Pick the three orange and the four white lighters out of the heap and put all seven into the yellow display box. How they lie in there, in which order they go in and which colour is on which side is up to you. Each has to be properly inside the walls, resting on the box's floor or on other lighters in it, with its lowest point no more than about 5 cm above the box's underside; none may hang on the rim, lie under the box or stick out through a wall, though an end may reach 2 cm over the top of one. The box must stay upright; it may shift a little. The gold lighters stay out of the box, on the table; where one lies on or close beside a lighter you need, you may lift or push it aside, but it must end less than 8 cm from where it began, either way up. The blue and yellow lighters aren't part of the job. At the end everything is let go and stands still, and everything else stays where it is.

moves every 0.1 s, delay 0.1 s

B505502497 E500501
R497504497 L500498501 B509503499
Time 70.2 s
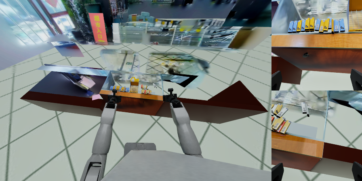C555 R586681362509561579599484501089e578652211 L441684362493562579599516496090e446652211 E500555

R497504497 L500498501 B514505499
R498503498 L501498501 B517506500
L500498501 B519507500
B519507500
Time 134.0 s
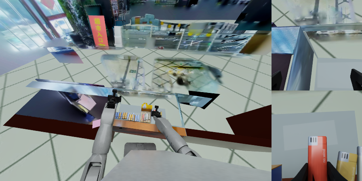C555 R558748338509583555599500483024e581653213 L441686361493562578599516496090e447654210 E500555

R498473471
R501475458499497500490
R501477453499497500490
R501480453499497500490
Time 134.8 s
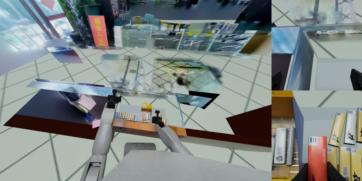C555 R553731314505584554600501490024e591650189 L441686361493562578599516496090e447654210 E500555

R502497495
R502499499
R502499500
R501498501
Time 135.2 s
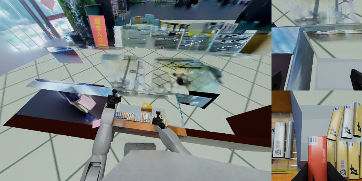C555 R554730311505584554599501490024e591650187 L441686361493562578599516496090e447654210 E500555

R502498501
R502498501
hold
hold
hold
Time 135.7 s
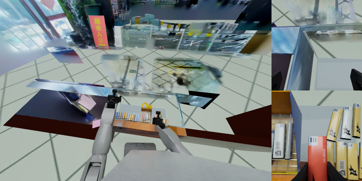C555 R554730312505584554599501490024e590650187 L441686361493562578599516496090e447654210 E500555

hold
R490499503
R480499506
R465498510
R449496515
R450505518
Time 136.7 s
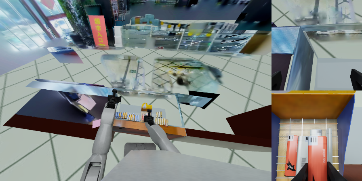C555 R532737319506584554599500489024e573654196 L441686361493562578599516496090e447654210 E500555

R502526508
R500517505
R499510503
R499504502500500500514
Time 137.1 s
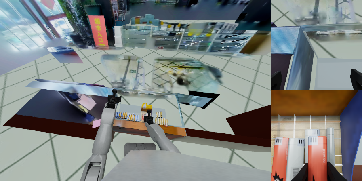C555 R535746321508584553599499488024e571654202 L441686361493562578599516496090e447654210 E500555

R498502502500500500509
R498501502500500501508
R498500501
hold
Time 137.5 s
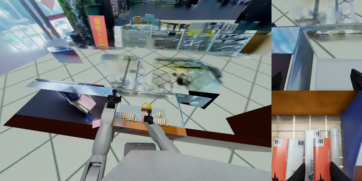C555 R535747321508584553599499488032e571654202 L441686361493562578599516496090e447654210 E500555

hold
hold
hold
R501491496
R502482492
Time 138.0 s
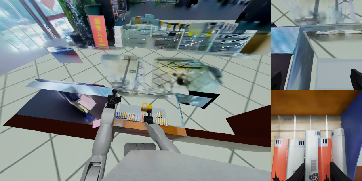C555 R534746322507584554599499488032e571654201 L441686361493562578599516496090e447654210 E500555

R517475493499501500481
R534478490496503500481
R555489498495505499490
R561498507495505499500
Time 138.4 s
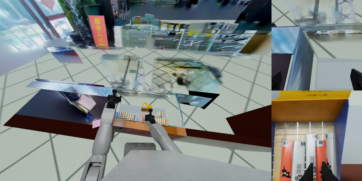C555 R539736321506585552599502486011e574654198 L441686361493562578599516496090e447654210 E500555

R557502510494505500500
R555501512494505501500
R548505516496504501500
R543511516497503500500
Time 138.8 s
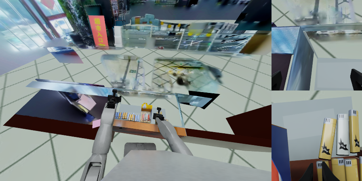C555 R562738324509589544598501478011e582653200 L441686361493562578599516496090e447654210 E500555

R528517512497502499496
R516520510
R505512506
R498504502
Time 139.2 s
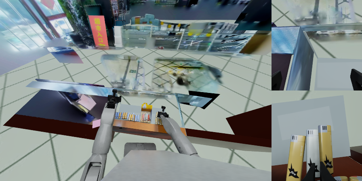C555 R575744328512591540597498475006e586653206 L441686361493562578599516496090e447654210 E500555

R497499500
R498500499
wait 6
R497503502
R495507505
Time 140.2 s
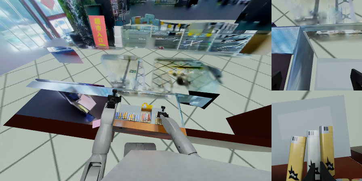C555 R575744328512591541597499475006e586653208 L441686361493562578599516496090e447654210 E500555

R496514506
R501516509
R503513506
R503509502
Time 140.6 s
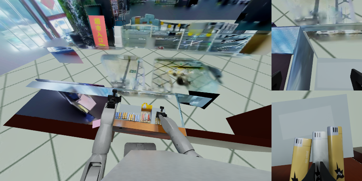C555 R573750330511591540597499476006e584653211 L441686361493562578599516496090e447654210 E500555

R501505500
R500503499
R503503505
R505502513
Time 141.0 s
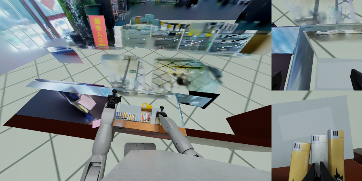C555 R573750331511590541597499475006e584653213 L441686361493562578599516496090e447654210 E500555

R507502519
R508502521
R508502521
R507502521
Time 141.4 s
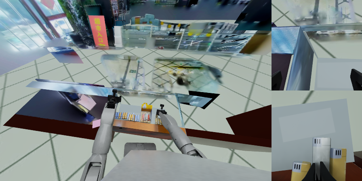C555 R575751339511590542597500475006e584653219 L441686361493562578599516496090e447654210 E500555

R507502518
R507501517
R504501509
R502501503
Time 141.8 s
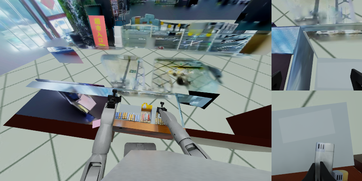C555 R577751346511590542597499475006e583652226 L441686361493562578599516496090e447654210 E500555

R501497499
R501493499
R502489498500500500532
R503488496500500500532
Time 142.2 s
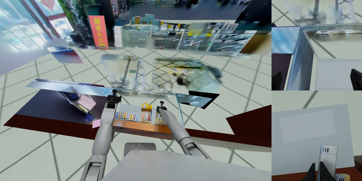C555 R576748348510590542597500476012e583652227 L441686361493562578599516496090e447654210 E500555

R505490492499500500520
R505492489
R506497492
R506501495
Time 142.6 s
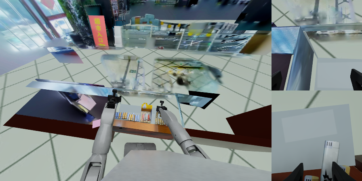C555 R574743346509590542597501477037e584652224 L441686361493562578599516496090e447654210 E500555

R504501498
R504501498
R504502498
R504502498
R503501499
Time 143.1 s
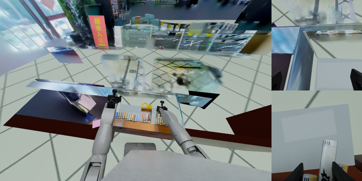C555 R575743346509590542597501477037e584652223 L441686361493562578599516496090e447654210 E500555

hold
hold
hold
R502502501500504500500
R505503502500507500500
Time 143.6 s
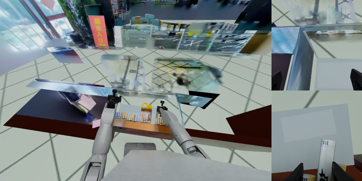C555 R577744345510591541597500475037e584652223 L441686361493562578599516496090e447654210 E500555

R505503504500508500500
R501502505501508501500
R497505506501504501500
R495508507
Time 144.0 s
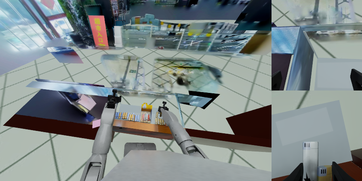C555 R581746344515591539594499465037e582652224 L441686361493562578599516496090e447654210 E500555

R499505508
R498500509
R498498508
R497497506
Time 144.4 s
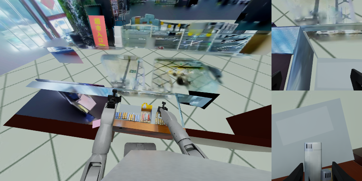C555 R581749345515591538593499464037e580652226 L441686361493562578599516496090e447654210 E500555

R497497505
R497497505
R497497504
R498497504
R499498503
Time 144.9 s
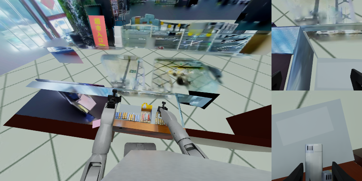C555 R581749346515591539594499465037e580652227 L441686361493562578599516496090e447654210 E500555

hold
hold
hold
hold
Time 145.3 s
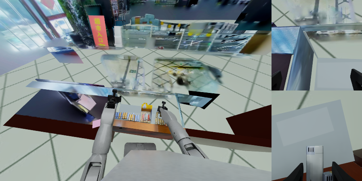C555 R581748346515591539594500465037e580652227 L441686361493562578599516496090e447654210 E500555

R498500502500501500500
R496500504
R498503505
R499506505
R501509504
R502509503
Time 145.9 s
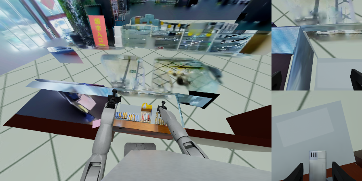C555 R580750348516591539593499464037e579652230 L441686361493562578599516496090e447654210 E500555

R501507503
R500505503
R499503502500501500462
R499501501500501500462
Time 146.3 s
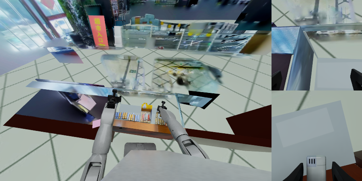C555 R581752349516591539593499464030e579651232 L441686361493562578599516496090e447654210 E500555

R499501500499500500476
R500501499499500500476
R501500499500500500476
hold
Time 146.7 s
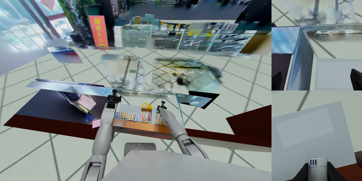C555 R580752350516591539593500464024e578651233 L441686361493562578599516496090e447654210 E500555

R501501498
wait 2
R499492496
R497483492500499500490
R491477479500496500490
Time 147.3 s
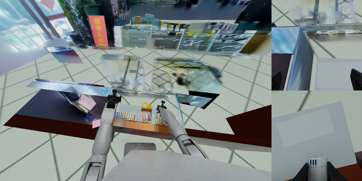C555 R579750351515590540594500465024e579652230 L441686361493562578599516496090e447654210 E500555

R489480463499494500490
R489484449499492500490
R489487444499492500490
R489486443499491499490
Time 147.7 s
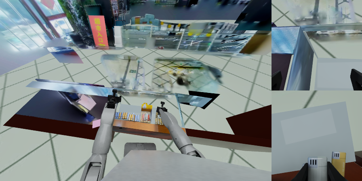C555 R573740339511590542596501473024e583653215 L441686361493562578599516496090e447654210 E500555

R485483446499491500490
R486483451499491500490
R488484454500492499490
R492488464500494499490
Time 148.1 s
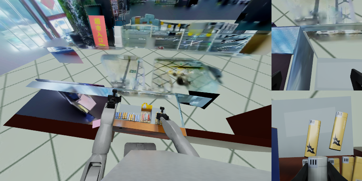C555 R567733320506590543599501484024e589652196 L441686361493562578599516496090e447654210 E500555

R494492472499496500490e522491481
R498496485e518494493
R503498496
R508497504
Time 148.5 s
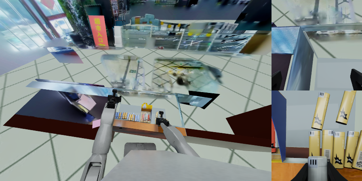C555 R564732308503591540600501490024e596649188 L441686361493562578599516496090e447654210 E500555

R502498503
R500498502
R499498502
R500498502
hold
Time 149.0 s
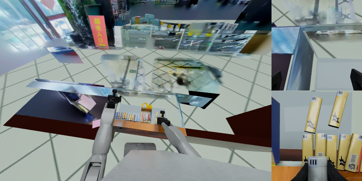C555 R566731309504591541599500490024e596648188 L441686361493562578599516496090e447654210 E500555

hold
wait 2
R490503504
R481505508
R464509515
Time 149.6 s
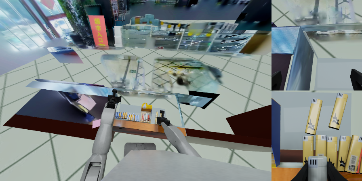C555 R565731310505591542599499490024e595649190 L441686361493562578599516496090e447654210 E500555

R453512520
R447514523e465511532
R445513525499501501490e462509534
R451514525
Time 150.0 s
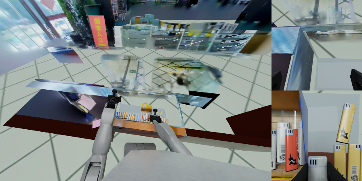C555 R547736317505591541600499490024e583653199 L441686361493562578599516496090e447654210 E500555

R452515524
R466516518
R477518512
R491516505
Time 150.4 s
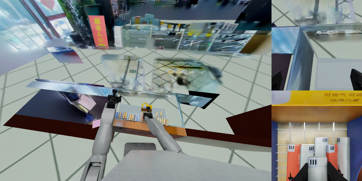C555 R530742326505591541599500489024e571655210 L441686361493562578599516496090e447654210 E500555

R500514500
R502508499499500500514
R501504499499500500509
R500501500500500500508
